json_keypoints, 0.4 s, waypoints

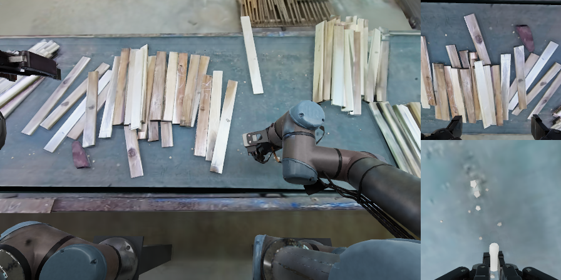R 372 -159 45, 10 24 -97, -92 38 0, 12. L 382 370 431, 48 1 -87, -2 100 1, 88. Camera 71 -3 767, 43 1 -90, 1 -100 -1
{"right": {"points": [360.2, -187.8, 161.3, 386.4, -165.2, 45.3, 357.2, -153.1, 45.4]}, "left": {"points": [324.1, 367.8, 535.5, 381.1, 423.3, 430.9, 383.3, 315.8, 430.3]}}

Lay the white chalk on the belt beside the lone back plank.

{"right": {"points": [363.9, -188.9, 164.2, 385.6, -163.8, 48.5, 367.2, -155.9, 48.5]}}
